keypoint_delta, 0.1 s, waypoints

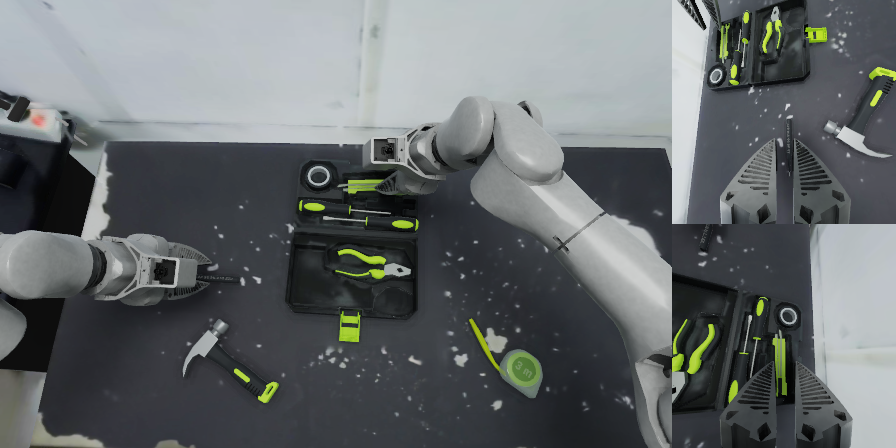R 78 729 385, -29 91 30, 0 -31 95, 33. L -245 739 201, 27 94 22, -7 25 -97, 28. Camera 808, -1 93 37, 100 1 0

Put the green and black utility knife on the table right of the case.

R497510502502501498502498506 L500491500502500495501499504
